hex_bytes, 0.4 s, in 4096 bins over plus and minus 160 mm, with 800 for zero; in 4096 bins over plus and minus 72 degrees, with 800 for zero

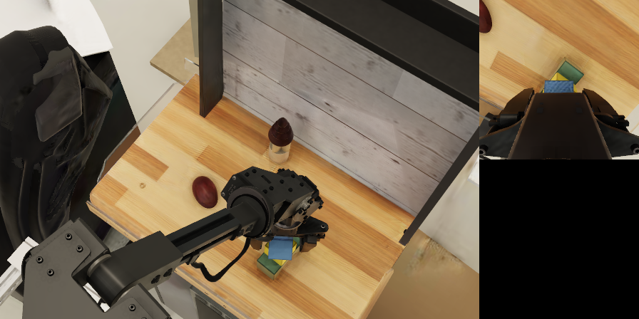R 51 777 256, 0 100 0, 100 0 -6, 50. Camera 853, 0 90 43, 100 0 0

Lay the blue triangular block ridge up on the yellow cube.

8007F97277FD80080117E
